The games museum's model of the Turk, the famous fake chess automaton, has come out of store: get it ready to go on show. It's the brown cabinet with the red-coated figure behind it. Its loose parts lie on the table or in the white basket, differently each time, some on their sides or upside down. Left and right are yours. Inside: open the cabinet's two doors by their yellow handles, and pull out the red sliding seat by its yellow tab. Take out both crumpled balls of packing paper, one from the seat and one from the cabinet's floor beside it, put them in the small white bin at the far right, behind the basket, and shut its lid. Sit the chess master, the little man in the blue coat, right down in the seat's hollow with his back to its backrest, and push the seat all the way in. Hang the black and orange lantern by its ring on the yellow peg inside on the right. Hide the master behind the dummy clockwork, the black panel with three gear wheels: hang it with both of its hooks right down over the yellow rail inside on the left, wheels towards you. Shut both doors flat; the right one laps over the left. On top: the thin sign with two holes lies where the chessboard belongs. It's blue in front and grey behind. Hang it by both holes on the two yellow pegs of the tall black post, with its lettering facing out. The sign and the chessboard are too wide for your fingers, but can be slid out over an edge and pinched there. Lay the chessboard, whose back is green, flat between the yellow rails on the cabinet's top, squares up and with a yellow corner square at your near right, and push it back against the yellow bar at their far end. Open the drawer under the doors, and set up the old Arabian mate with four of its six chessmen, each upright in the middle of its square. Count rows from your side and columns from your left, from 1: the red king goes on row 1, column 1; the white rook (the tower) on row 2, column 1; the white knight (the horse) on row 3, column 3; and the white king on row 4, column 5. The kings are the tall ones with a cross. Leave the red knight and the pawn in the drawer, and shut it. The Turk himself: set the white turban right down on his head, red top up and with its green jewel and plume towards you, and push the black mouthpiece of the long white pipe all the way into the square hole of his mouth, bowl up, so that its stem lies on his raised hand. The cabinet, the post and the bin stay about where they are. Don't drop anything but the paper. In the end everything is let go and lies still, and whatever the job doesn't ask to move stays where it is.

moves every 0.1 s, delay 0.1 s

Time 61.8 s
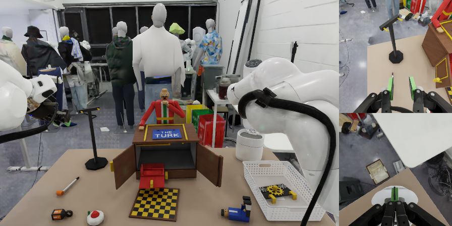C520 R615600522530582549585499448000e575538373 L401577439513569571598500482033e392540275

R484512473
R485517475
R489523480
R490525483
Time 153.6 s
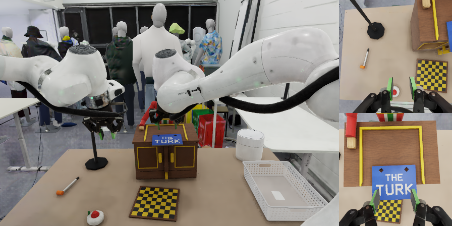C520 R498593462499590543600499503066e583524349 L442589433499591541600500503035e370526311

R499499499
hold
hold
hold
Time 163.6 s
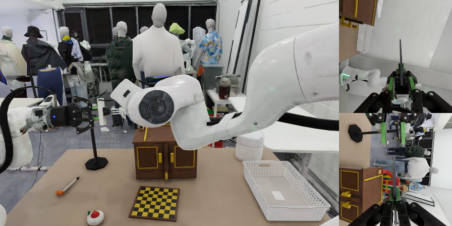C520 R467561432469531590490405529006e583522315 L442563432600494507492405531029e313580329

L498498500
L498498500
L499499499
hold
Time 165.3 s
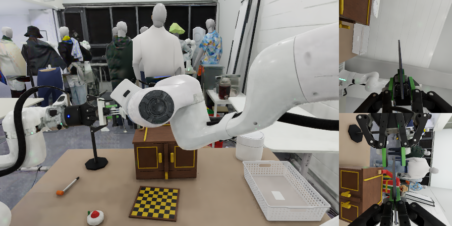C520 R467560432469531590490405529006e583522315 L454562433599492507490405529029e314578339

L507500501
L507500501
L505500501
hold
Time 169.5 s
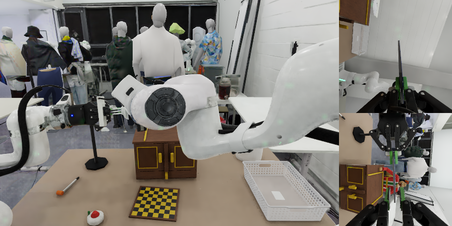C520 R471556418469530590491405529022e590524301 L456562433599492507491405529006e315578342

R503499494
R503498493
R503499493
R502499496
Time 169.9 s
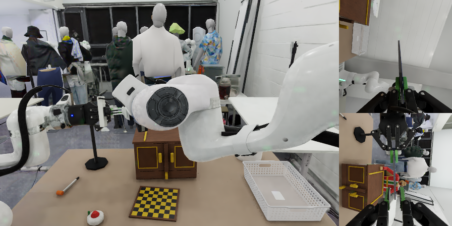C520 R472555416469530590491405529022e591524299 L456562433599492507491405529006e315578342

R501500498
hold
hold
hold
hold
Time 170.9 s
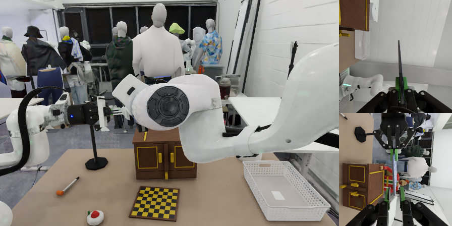C520 R472555415469531590490405529022e592525299 L453564437599496510494401513006e315578341

L471520529532493512495
L471520529532493514495
L469521530531493514495
R488507517497497502500 L468521529531494515495
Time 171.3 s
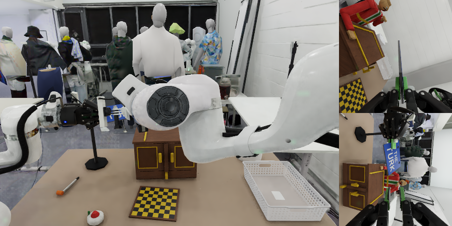C520 R472555415469531590490405529022e591524300 L441572450597506522514407465006e314579338

R477514535494493505500 L467520527530495516495
R469518548492492507500 L465520527530495517495
R470516546492493508500 L465520526530495518495
R469514537493495508500 L464521525529496519495
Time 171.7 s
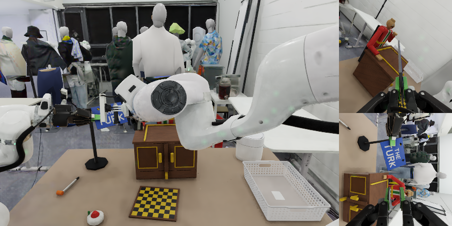C520 R464561429459537584494408538022e585522316 L426581462592516535537439430006e313580336

R470515539493495508500 L464520524528497520495
R471516542492496509500 L462519523527498521495
R470514541492497510500 L462519522526498521495
R471514539492498511500 L472513520516498512495
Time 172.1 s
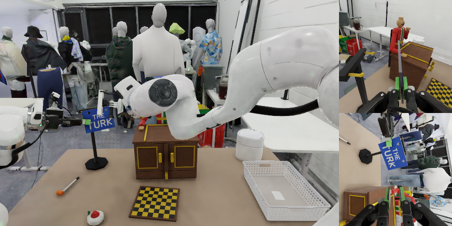C520 R452569446450541576503413549022e580524342 L410589472584526547552486415006e313582334

R471514540491499512500 L483505518506499504495
R471514541491500512500 L492499515503500501495
R470513541492501511500 L493499512501500502495
R474510535493502510500 L496500504
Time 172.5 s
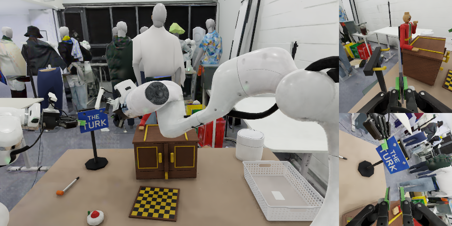C520 R441576463443543570517422561022e576534366 L403592479582527551553499415006e312583336

R478508531494502509500 L497501500
R485503521496502507500
R489502516497502505500
R495498507
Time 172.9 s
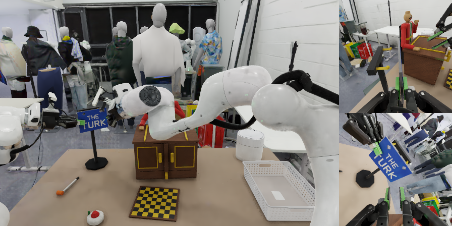C520 R433581474440542568527430566022e570545379 L403592480581527551553499415006e313583337

R499497503
R501497500
R501497500
R501497500
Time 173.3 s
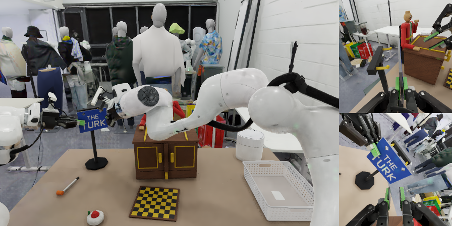C520 R432581475440542568528431567022e569546380 L402592480581528551553500416006e313583336

R501497500
R501497500
hold
hold
hold
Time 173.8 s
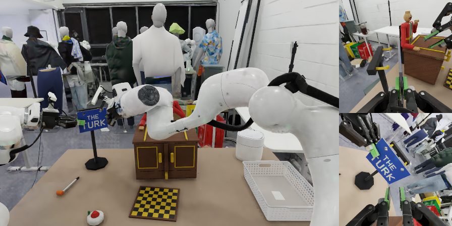C520 R432580475440542568528431567022e569546380 L402592480581528551554500416006e313583336

hold
L498500504
L495500508501501499495
L494500510
L495501510
L497501508
L496500508
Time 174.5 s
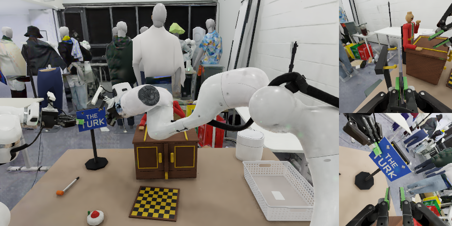C520 R432580475440542568528431567022e569546380 L400592483582526551553500415006e313584339

L496500508
L496501509
L496501508
L496501508
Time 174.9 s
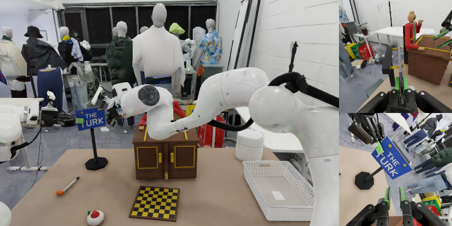C520 R432580475440542568528431567022e569546380 L398592486582527551553500415006e313584340

L498500505
L500501502
L501502501
L500503501
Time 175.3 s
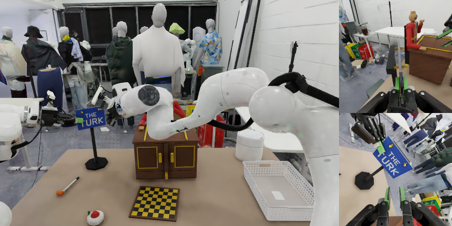C520 R432580475440542568528431567022e569546380 L398592487582527551553500415006e313585342

L500503501
L500503501
L500502501
hold
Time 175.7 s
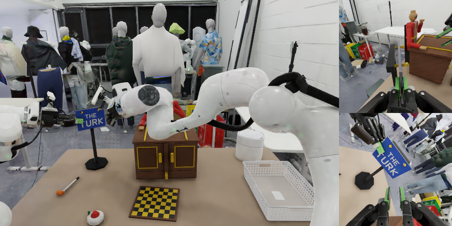C520 R432580475440542568528431567022e569546380 L397593487582527551553500415006e313585342

L501501501500500499516
L501501501500500499516
L500501500500500500515e501497500
L500500500500499500506e501495499
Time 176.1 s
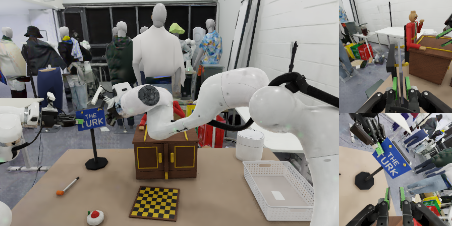C520 R432580475440542568528431567022e569546380 L398593488582526551553500415019e313586342

hold
hold
hold
hold
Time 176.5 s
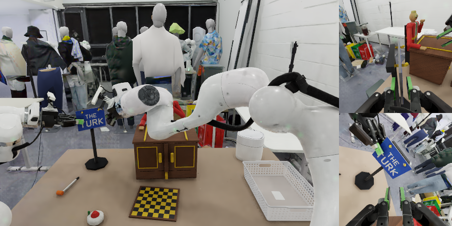C520 R432580475440542568528431567022e569546380 L398593488582526551553500415022e313585341

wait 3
L493498496
L486496492
L479493486
L480493485
L484494487
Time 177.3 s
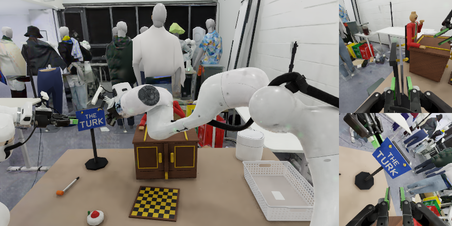C520 R432580475440542568528431567022e569546380 L391591484582526552554500416022e312585337

L492497494
L494497496
L493496496
L491496494e501495492
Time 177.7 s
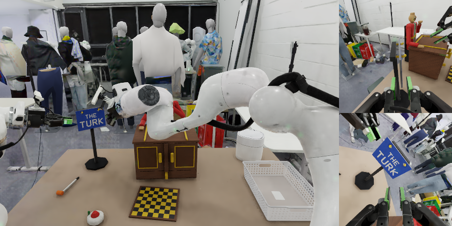C520 R432580475440542568528431567022e569546380 L387590481582526552553500416022e312585332

L492497494e501494492
L495498496
L495498496
L494499496
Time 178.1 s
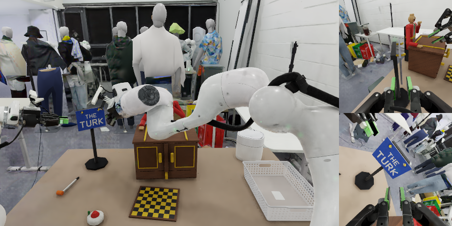C520 R432580475440542568528431567022e569546380 L384589479582526551553500415022e312584329

L493498496
L497498497
L499499499
hold
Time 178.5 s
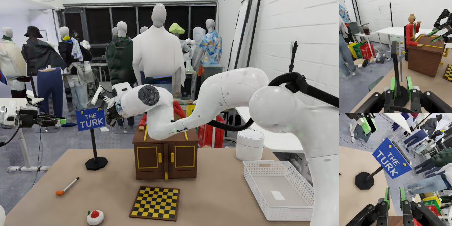C520 R432580475440542568528431567022e569546379 L382588478582526551553500415022e312585328

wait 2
R501514485503497487506
R503527470505494474506
R513535460502493472520
R525533465501491476515
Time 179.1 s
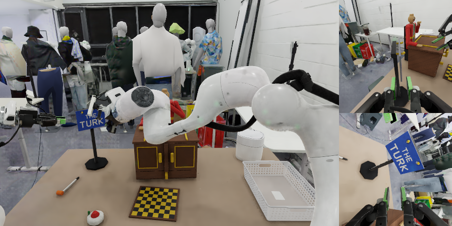C520 R433588467447552567506424564027e570543377 L382588478582526551553500415022e312585328

R534538471500489478526
R534539470500488478518
R531536469500487478518
R534536471499487477510
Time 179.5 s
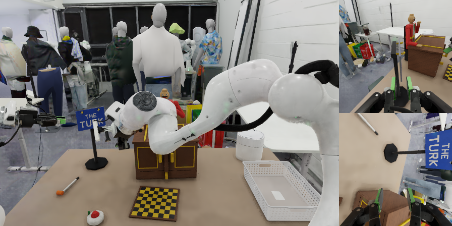C520 R445604454457568560469427561053e576536371 L382588478582526551553500415022e312585328

R536538475497485478512
R536538477497484478500
R538537480496482477500e508493491
R539537482496482476500e506495493
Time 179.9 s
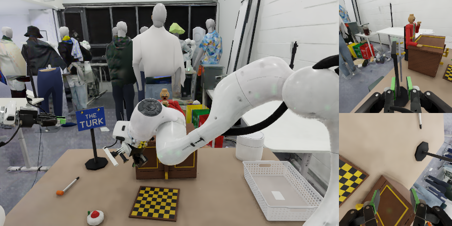C520 R460621443470582549433445551066e581532367 L382588478582526551553500415022e312585328

R542533488495481476500
R545532494496480475500
R548523508496481476500
R548517517496482477500
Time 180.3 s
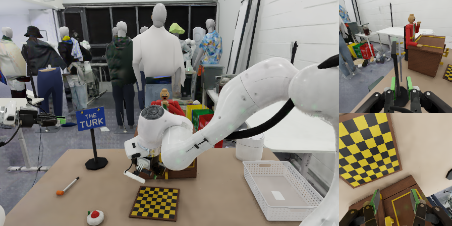C520 R482636440494593537405483526066e584532367 L382588478582526551553500415022e312585328

R533517521497488485500
R518524519498494493500e499510516
R507523513500496497500e496510513
R506515511501498497500
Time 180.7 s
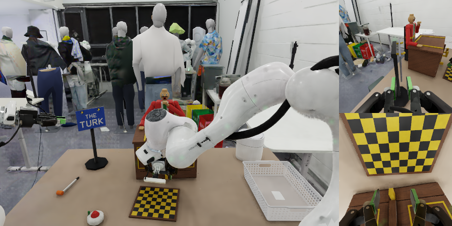C520 R492644446503594534401499514066e586534372 L382588478582526551553500415022e312585328

R502504507
R500502503
R498499502
R500499502
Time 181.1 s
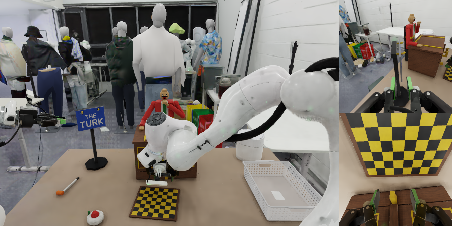C520 R493646448505594534401501512066e585536374 L382588478582526551553500415022e312585328

hold
hold
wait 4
R499513506
R499527511
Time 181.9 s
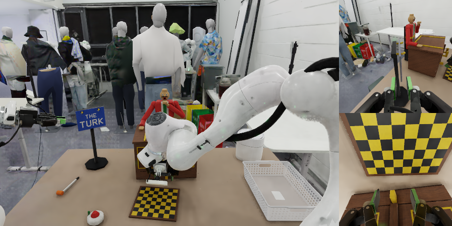C520 R494647448505594535401501513066e585536374 L382588478582526551553500415022e312585328

R498530510
R498522506
R499507502
R498505499
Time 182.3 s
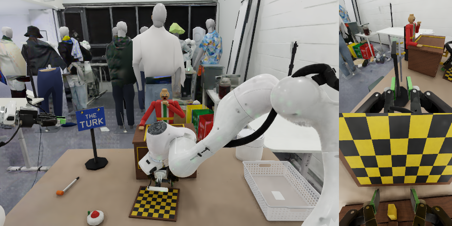C520 R493656452505594535401501512066e584541380 L382588478582526551553500415022e312585328

R499504496
R499503492
R498501485500498501500
R498500481
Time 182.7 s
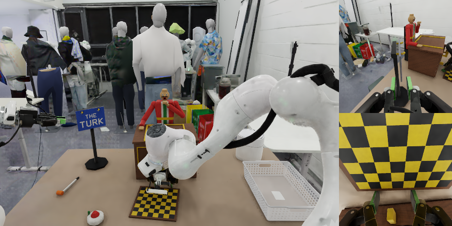C520 R493658449504594535401500511066e583541379 L382588478582526551553500415022e312585328

R499500480500498500500
R499500482500498500500
R499500481500497500500
R499500481
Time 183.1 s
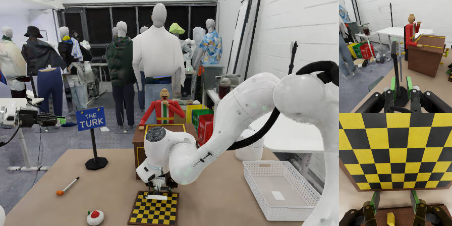C520 R492658441503594535400500508066e583538376 L382588478582526551553500415022e312585328

R499500481500498500500
R498500481499497501500
R499500482
R500500481499498500500e497492488
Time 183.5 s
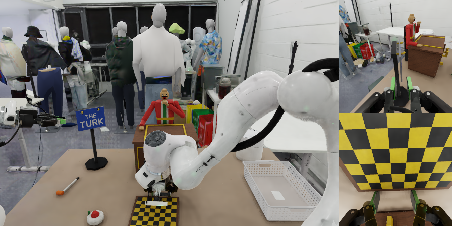C520 R491657435502594535400500505066e583536373 L382588478582526551553500415022e312585328

R499500483e496493488
R498500484500498500500
R499501488
R500502488499498500500
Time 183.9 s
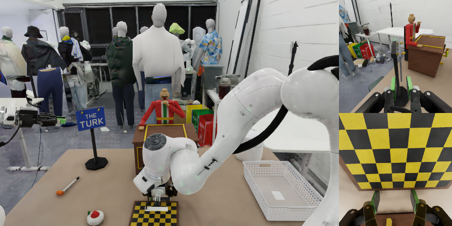C520 R490657428501594535400500502066e582533368 L382588478582526551553500415022e312585328

R499500488
R499500488500498500500
R500500492
R501500496
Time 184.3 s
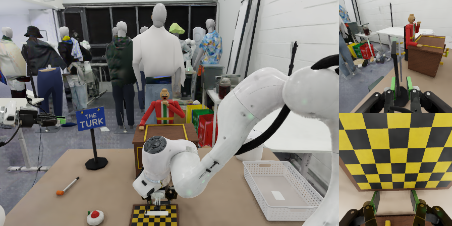C520 R490657424500594535400501500066e581532367 L382588478582526551553500415022e312585328

R500490497
R500481495
R499474478
R498476462
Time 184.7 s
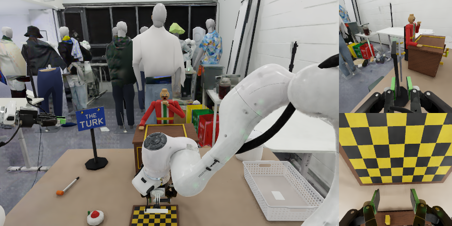C520 R489652422500593536400500500066e582529361 L382588478582526551553500415022e312585328

R497476453
R497475457
R500486476
R501497492
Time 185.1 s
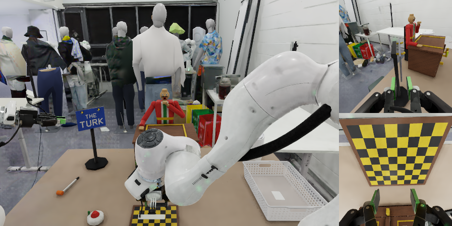C520 R487641404501593537400501500066e579523340 L382588478582526551553500415022e312585328

R501504503
R500503504
hold
R500500497
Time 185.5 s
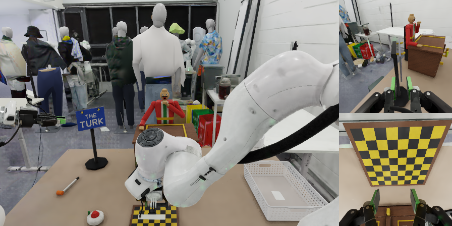C520 R487642405500594535400500500066e579522337 L382588478582526551553500415022e312585328

hold
hold
hold
hold
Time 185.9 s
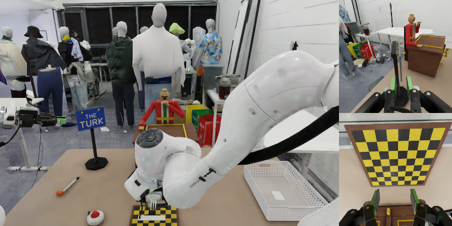C520 R488642405500593536400500500066e578522334 L382588478582526551553500415022e312583328

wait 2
R511497500500506500500 L516507489502506512500
R522494501501512500500 L532514478504512523500
R529490501503514499500 L539516473504513528500
R526491497502513499500 L535515475505512526500
R539488500501520500500 L533518473505514525500
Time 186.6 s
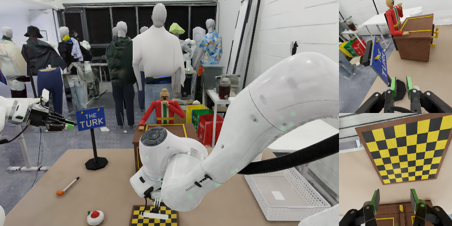C520 R498640405508593536402501519066e577523319 L397594468576552539532522408022e316571328

R549483502502526500500 L533517473505514525500
R553478498504526500500 L532515474505515526500
R550478494503526501500 L532515473506516526500
R550476496503526503500 L529515474506517525500
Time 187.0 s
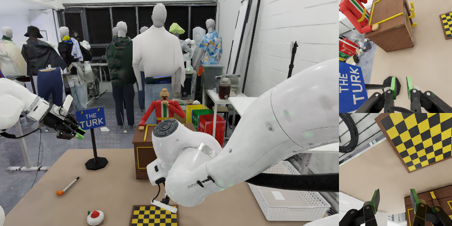C520 R516633405519592535414499551066e578525304 L409600458562573529502536407022e322560329

R550474496502526503500 L529515474506518524500
R549473495503525503500 L527514474506519524500
R548473494503526503500 L527512475506519524500
R547473494503526504500 L525512476506519524500
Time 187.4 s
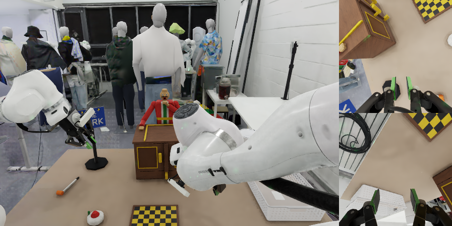C520 R537623404528591529440493580066e582530289 L422606447540589522462538416022e330549331

R547472494502525504500 L525512476506519524500e527473505
R548472494503525505500 L525512475506520524505e529474505
R548472494503525505500 L525513475506520524505
R547473494503524506500 L526513475506520524505
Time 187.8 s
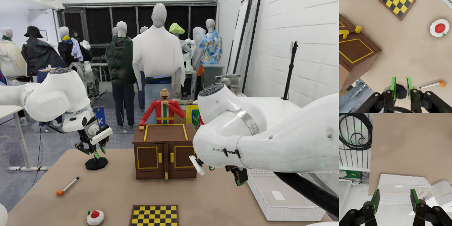C520 R557612402532592521476486596066e583537278 L433610436513596523427525436025e341539335

R547472494503524506500 L527514474506520524500
R547472494504523507500 L529514473505519525500
R547472493504523507500 L529515473504519525500
R547472493504522507500 L531515473504518525500
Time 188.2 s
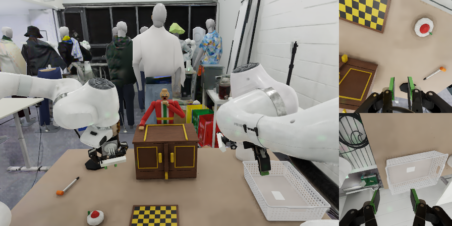C520 R579599400528595515518480596066e579543272 L446617423483593532406494467028e358530339

R547472494504522508500e495504497 L531515473504518525500
R547472494505522509500e495502500 L531516472504518525500
R548473493505521509500 L532517472503518525500
R548473493505521509500 L532518472502518526500e572492489
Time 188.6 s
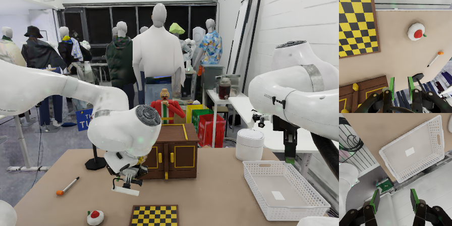C520 R597589398521597513547478586066e576545272 L458622412464582544407465490028e379523340

R547472494505522509500 L533517472502517526500
R547472495505522510500 L534518471502516527500
R547473496505521510500 L534517471502516527500
R548474497506520511500 L535517470502515527500
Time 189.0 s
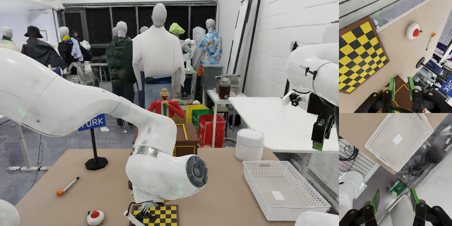C520 R617578396512598516575480563066e571543276 L472629400449563559428431511028e408523334

R547473497507519511500e508485515 L535518470502515527500
R546473498507519512500e512484516 L536517468501514528500
R546474500508519513500 L537517467501513528500
R541478502507516512500 L539515466501512529500
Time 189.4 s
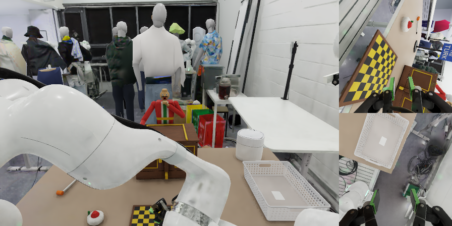C520 R640566395500597526594491533066e574536283 L490637385444535575471407522028e437536322

R535481502507513510500 L539515465501511529500
R523487502505509507500 L540513464501510530500
R517489500504507505500 L541511464501508530500
R507495500501503503500 L528515479503505521500
